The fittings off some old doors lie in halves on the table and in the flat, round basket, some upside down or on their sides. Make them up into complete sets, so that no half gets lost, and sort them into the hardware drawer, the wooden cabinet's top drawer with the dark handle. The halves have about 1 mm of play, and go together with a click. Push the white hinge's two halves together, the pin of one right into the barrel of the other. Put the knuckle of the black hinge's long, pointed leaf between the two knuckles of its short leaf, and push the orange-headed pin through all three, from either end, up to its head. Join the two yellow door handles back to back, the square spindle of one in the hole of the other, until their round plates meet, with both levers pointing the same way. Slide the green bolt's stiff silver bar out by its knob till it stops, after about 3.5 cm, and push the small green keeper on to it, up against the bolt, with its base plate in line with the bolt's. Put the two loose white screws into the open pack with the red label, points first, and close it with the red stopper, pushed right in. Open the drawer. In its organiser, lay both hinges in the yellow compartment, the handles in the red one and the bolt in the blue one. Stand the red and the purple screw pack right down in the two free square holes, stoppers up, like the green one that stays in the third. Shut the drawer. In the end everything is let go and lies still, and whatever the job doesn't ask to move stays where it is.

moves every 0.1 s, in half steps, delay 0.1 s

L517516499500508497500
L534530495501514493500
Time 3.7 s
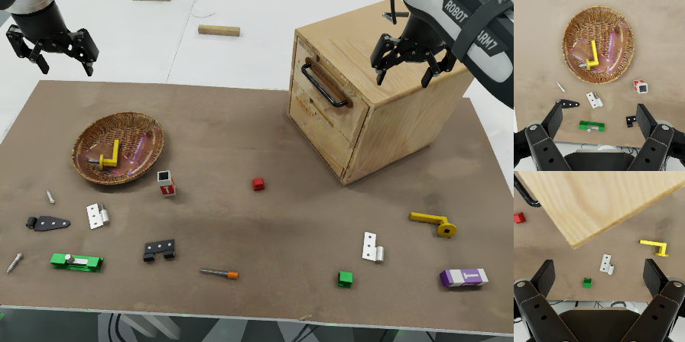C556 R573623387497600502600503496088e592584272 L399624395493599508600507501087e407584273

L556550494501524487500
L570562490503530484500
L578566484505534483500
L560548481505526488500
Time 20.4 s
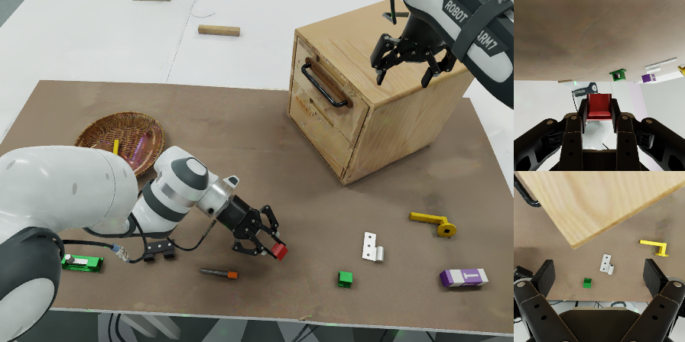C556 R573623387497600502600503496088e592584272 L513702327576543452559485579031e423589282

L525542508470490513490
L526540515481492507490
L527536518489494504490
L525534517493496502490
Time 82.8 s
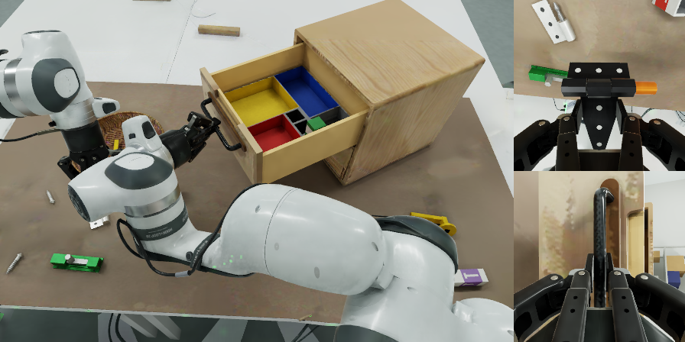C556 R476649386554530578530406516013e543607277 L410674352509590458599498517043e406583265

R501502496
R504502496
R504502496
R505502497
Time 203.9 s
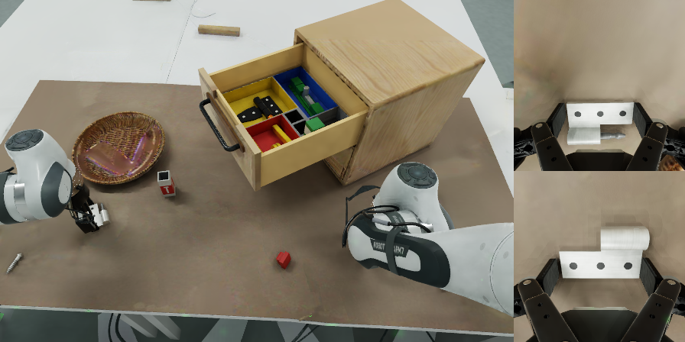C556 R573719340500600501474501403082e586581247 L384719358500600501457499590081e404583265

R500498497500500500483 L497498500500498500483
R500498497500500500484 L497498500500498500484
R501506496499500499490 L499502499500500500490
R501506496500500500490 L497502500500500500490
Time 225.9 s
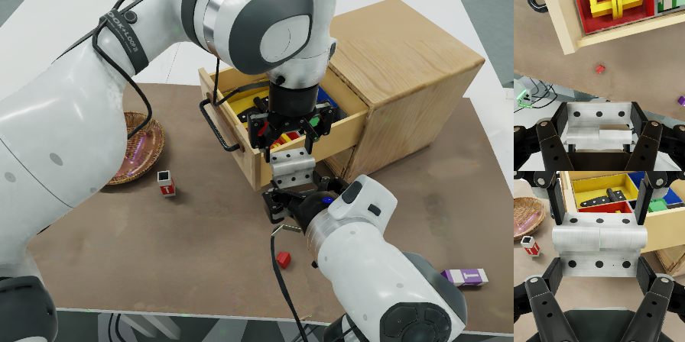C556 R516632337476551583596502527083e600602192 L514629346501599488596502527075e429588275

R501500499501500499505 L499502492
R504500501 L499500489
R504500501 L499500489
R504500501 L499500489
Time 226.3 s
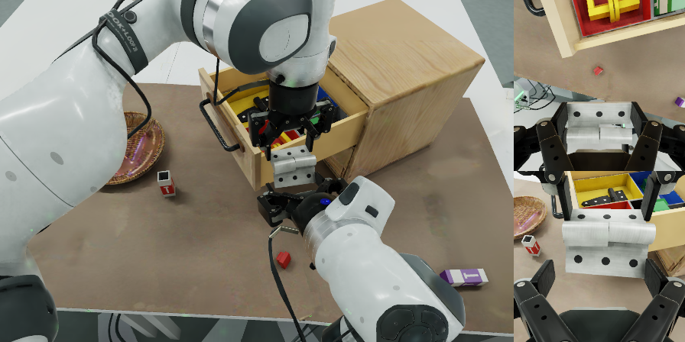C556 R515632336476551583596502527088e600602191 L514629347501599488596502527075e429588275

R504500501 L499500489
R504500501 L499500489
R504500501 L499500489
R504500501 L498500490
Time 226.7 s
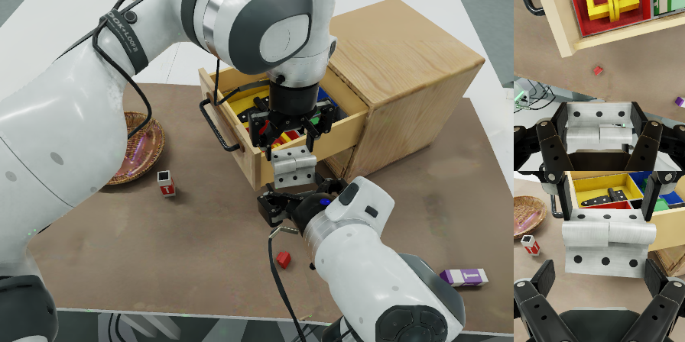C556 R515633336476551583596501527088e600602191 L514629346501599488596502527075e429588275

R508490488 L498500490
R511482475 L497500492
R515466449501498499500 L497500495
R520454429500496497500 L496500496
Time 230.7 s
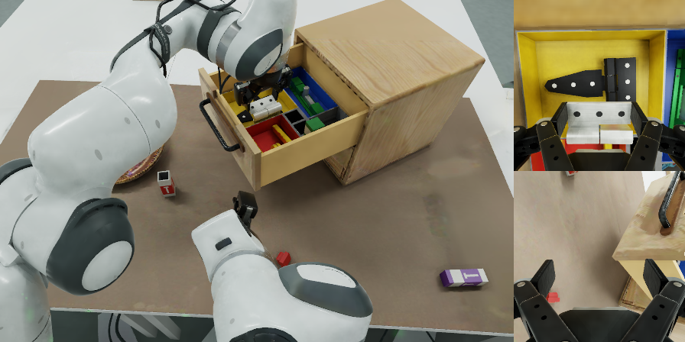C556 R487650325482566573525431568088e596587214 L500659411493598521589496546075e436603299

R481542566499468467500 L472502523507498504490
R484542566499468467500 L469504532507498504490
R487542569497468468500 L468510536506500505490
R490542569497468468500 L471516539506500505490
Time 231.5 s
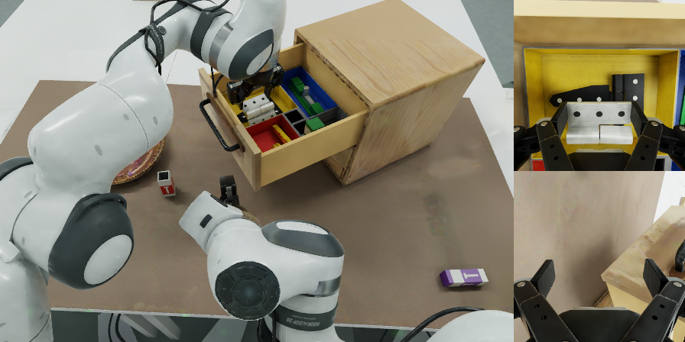C556 R485660338484570569487429569088e588582230 L495663415492597521587497548075e435604300

R497516537498482487500 L489512525506506502490
R496516534499484489500 L490510523504506504490
R496516531498486490500 L490508520504504504490
R496516531498486490500 L491508519506504502490
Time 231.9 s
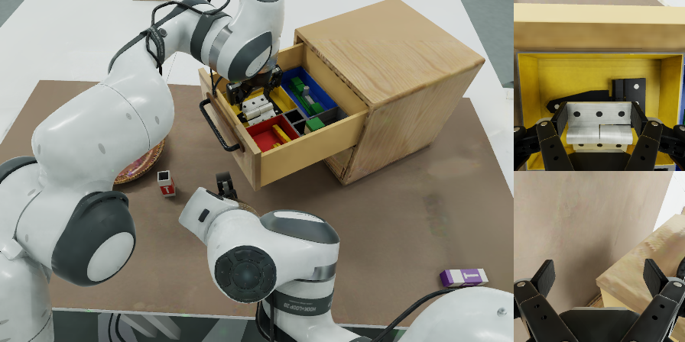C556 R485662341485572568478430568088e586582234 L495665417492597521588497548075e435604301

R498516533498486490500 L490508520507504504490
R498516533499486492500 L490508520507504504490
R498512530498488493500 L490508518504504504490
R499510526500490494500 L490508518504504504490
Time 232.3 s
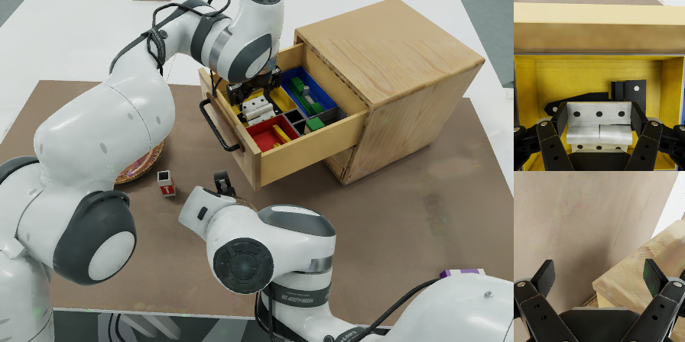C556 R485664344485573567472432567088e585581237 L495666417492597521588496548075e435605302

R497508524498490496500 L488508519504504504490
R498506520500492497500 L490506518506504502490
R500506518499492499500 L490502518507504504490
R500504516499494499500 L491500516507504504490
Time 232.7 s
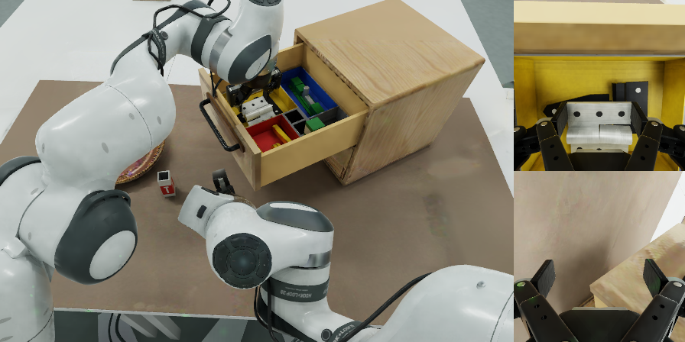C556 R484665345485573567469432567088e585581239 L495667418493597521588496548075e435605302

R500502516 L490500515504504504490
R501502514 L490500515504504504490
R502502515 L491502513504504504490
R502504513 L495502509503504503490
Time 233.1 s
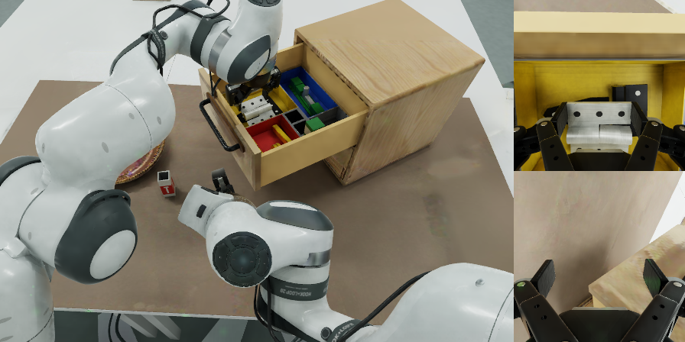C556 R484665346485573567468432566088e584581239 L494666419492597523588496547075e435605302

R501504508 L499502504
R499502504
R499500499
hold
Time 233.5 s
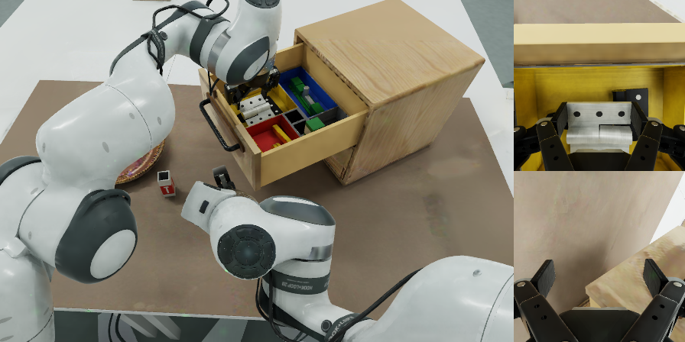C556 R484665347484573566467433566088e584581240 L493667420492597523589497546075e435605302

hold
hold
hold
hold
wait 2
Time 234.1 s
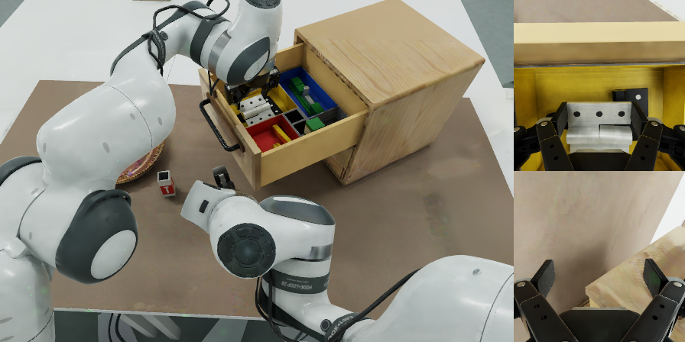C556 R484665347484573566467433567088e584581240 L494667420491597523589497546075e435605302

L501498499500500500514
L501498499500500500513
L501498499500500500513
L500498500500500500506
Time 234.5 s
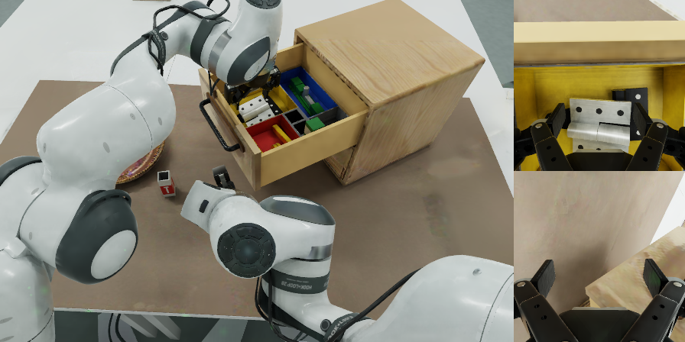C556 R484665347484573566467433567088e584581240 L494667420491597523589497546088e435605302

hold
hold
hold
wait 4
R500508506501496496500 L500484494
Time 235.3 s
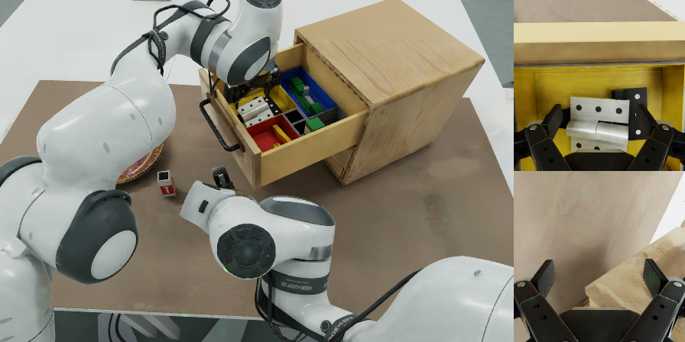C556 R484665347484573566467433566088e584581240 L494667420491597524589497546088e435605302

R501516511501494493500 L502468491
R501526523501488487500 L505442483
R501538533500482482500 L505420473
R501536535499484483500 L502428470
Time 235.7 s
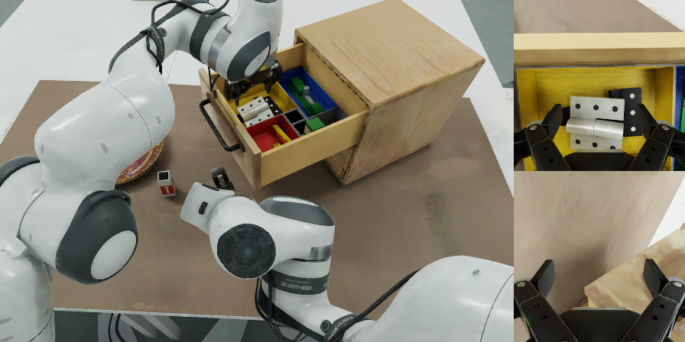C556 R484667347484574566461434565088e584581241 L494661420492596525589495546088e435605301

R495538541499482483490 L504422469
R487534548500482484490 L504420469
R483530546502482486491 L504426471
R476528548501482487494 L498420469496498502500
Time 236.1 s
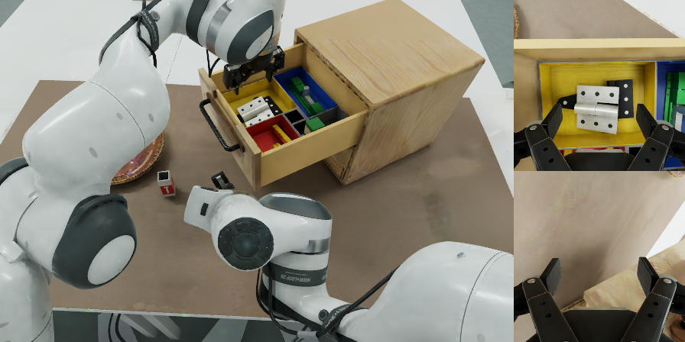C556 R485671350486575564451438561078e582581246 L495648417492596525589496546088e435604300

R470528546499482486494 L491418468
R467526546499482486494 L487414467
R473522540499486489500 L488434474
R471522539501486487495 L474440469496498502494
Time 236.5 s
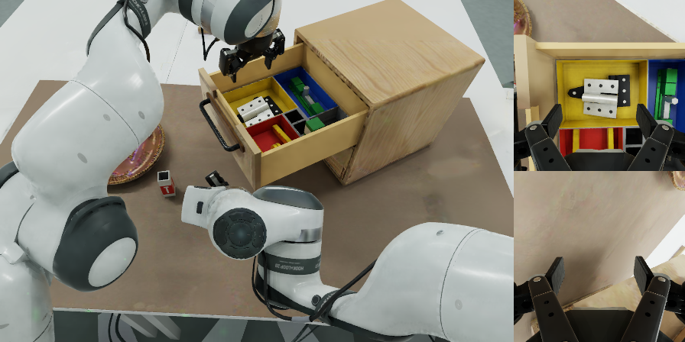C556 R482674353485577562442442557072e580582252 L494635413491596525588495547088e436603300

R471520539502486486495 L462442464496498502494
R468522539500484484495 L449438458496498502494
R474518533501488487500 L454450462
R468520530501488487500 L441458455494498500492
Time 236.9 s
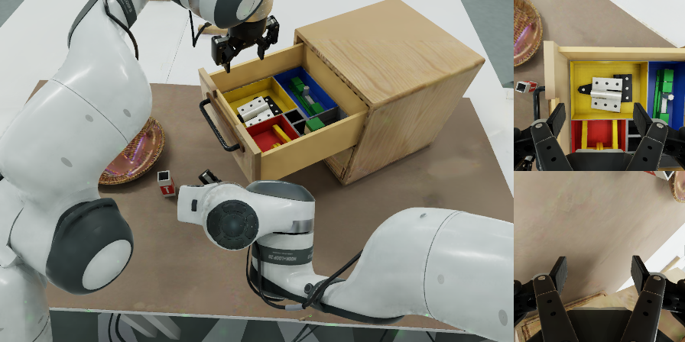C556 R479676356485577561435445553067e578583257 L489626410491596526587495548082e434601297

R466520529500488484500 L429470450493498502492
R461520529502486483500 L417474443493498502492
R466518526501488487500 L433484446492500501500
R463520526501488487492 L428492442493500499492
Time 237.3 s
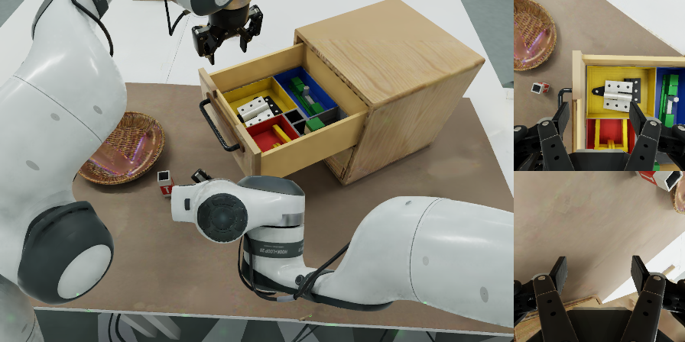C556 R475678358485578560428450548067e577584261 L479620407489596526587496550074e430596292

R463520526500486484492 L424500438493500499493
R459522528500484484492 L414506437494500498493
R465518525501488487500 L432508447496500496500
R463520526501488487500 L429514448496500496494
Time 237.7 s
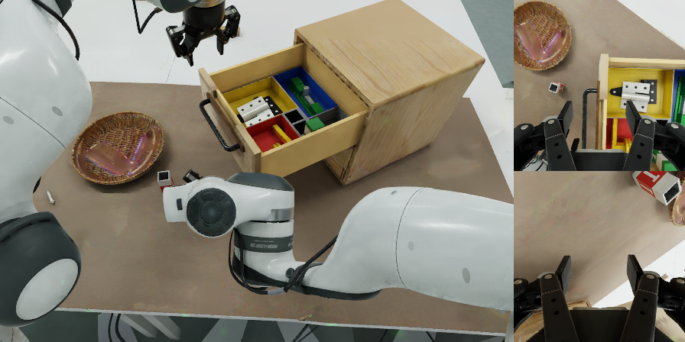C556 R471679359486579559422454543059e575585266 L468618402487596524586498551066e424590284

R463520526502488486500 L426522448496500496493
R459520528500486484500 L419528447497500495494
R465518525501488487500 L435526453497502495500
R463520526501488487494 L433530452498502493494
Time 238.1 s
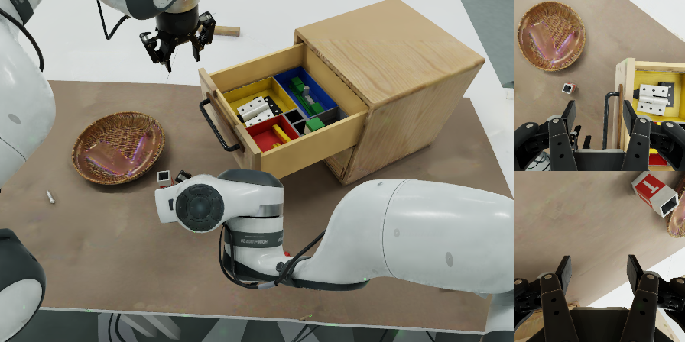C556 R468681360486580558417459537059e572587270 L456619397487596523585499552060e418586276

R463520526502486486494 L432532450500500494494
R459522528500484484494 L423538448500500494494
R465520525501488487500 L439534454
R463520526501488487500 L436538454500502494495
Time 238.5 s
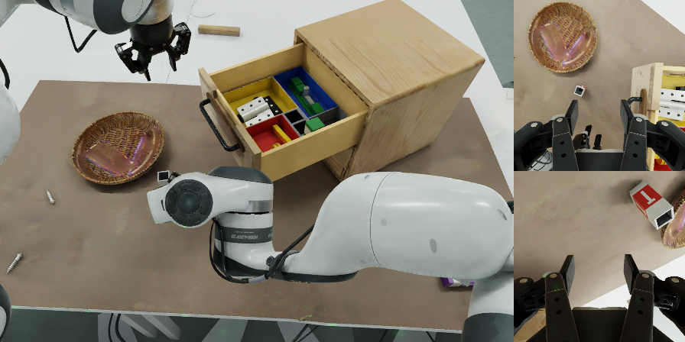C556 R464682361487581557412464531053e570589274 L445622393486596523585500553054e414583268

R461520526501488487500 L435542456500500494495
R458522527502486486500 L428548455500500494495
R465520525502488489500 L444540461500500494500
R463522526501488487500 L442542460500500494495
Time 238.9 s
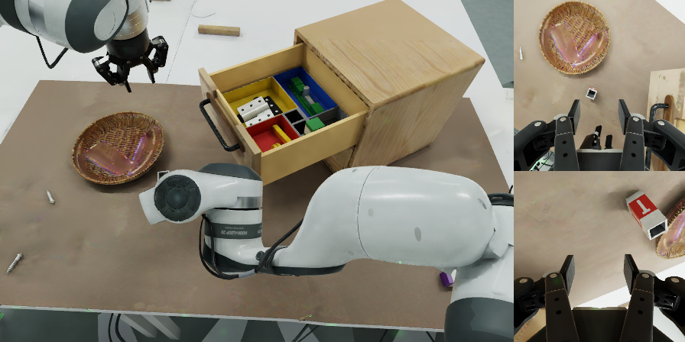C556 R459683362487582556408469525053e568591277 L434626389486596522584500554049e410582260

R463522526501486487500 L442546460501502493495
R459522528502484486500 L432552459501500493495
R465520525502488489500 L447544464501500493500
R463522526501488487500 L445546462
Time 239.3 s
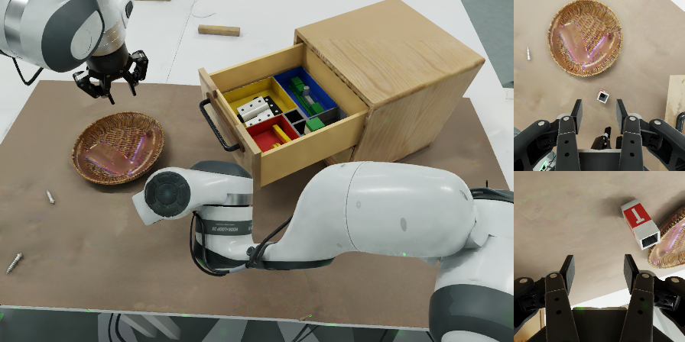C556 R455685364487583554405474518053e565594281 L424632386486597521584500555044e407582254

R463522526501488487500 L444548464
R459522528502486486500 L437556463
R466522526502488489500 L448546468501500496500
R463524526502488489500 L447550466503500497492
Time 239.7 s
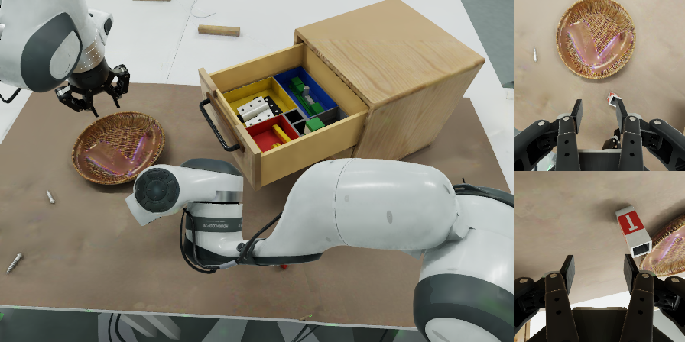C556 R451686365488584553403479511053e563597284 L414639382486597521583500555044e405582249

R465524528501488487500 L446552468503500497492
R461526529502486486500 L436558467503500497492
R466524526502488489500 L446548471
R465526528501488487500 L443550471503500500495
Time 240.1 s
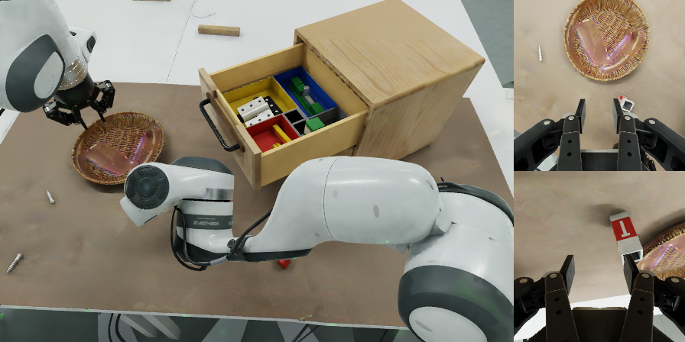C556 R447688366489585552401485504053e560600287 L405646379487597520583499556036e403582245

R465526528501488487500 L442552472504500501495
R461526529501486487500 L435558471
R466524526501488490500 L447548475
R466528529502488489500 L446550474
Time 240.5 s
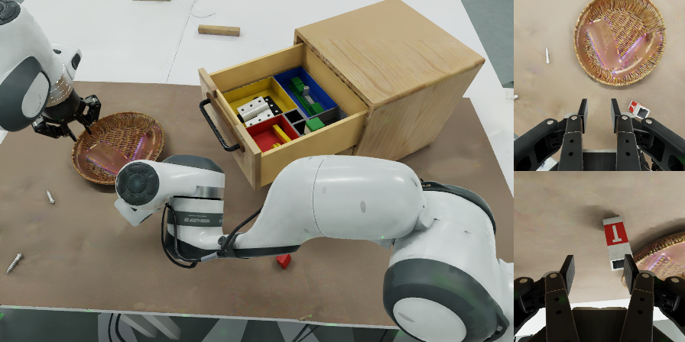C556 R444690367489586551401490496053e557604289 L396653377487597520582499557031e402582243

R468530530501488487500 L443554474503500500500
R465532530502486486500 L436562473
R469530529502488489500 L449550476
R473528527501490490500 L449552476503498500500
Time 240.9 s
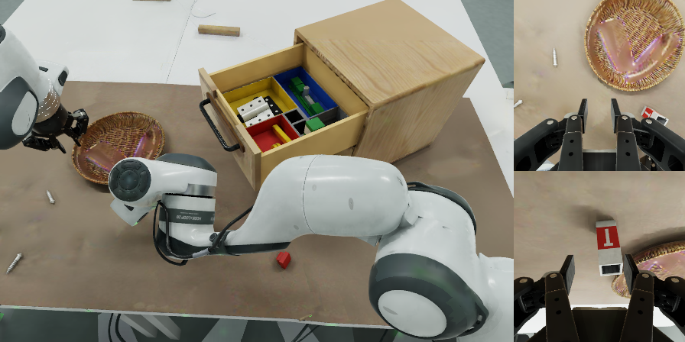C556 R440692368490586549401495488053e554607292 L387662374487597520582499557031e400583241

R479528527502492491500 L448556478
R480526528502494491500 L441564477
R483524525501496493500 L452552479
R487520523502498494500 L451556480503498500500
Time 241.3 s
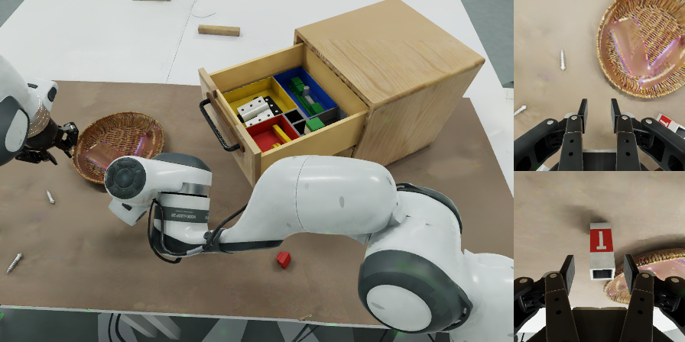C556 R438694369490587548401498484053e552610293 L379670372487597520581499558031e400583241

R490518520 L449560485
R494516519 L442570484
R495514517 L451560489
R495514517 L451564489
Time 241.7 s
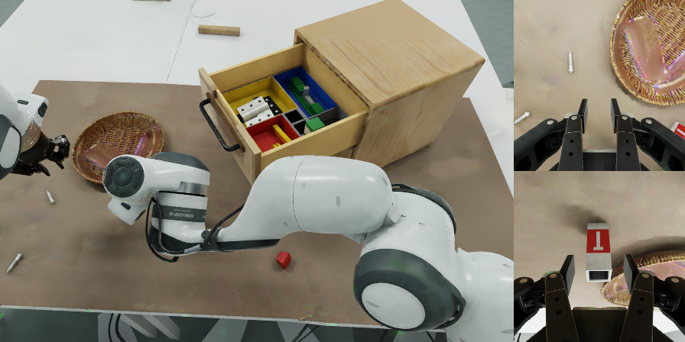C556 R437694370490587549402498483053e551612294 L371678369487597521581498559031e399583242

R495512514 L450568490501498501500
R496510510 L444576491
R498504506 L453564493
L454568494
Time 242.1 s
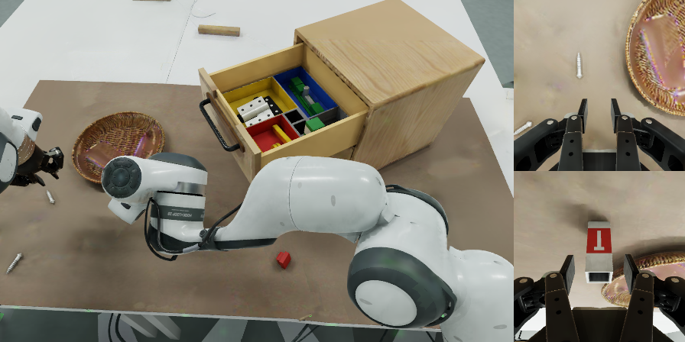C556 R437696372491587549401500483053e550614295 L364688368487597521580498560031e398582246

L459566495500498503500
R501496496 L460566497
R503498497 L463560497
R503500497 L470552498
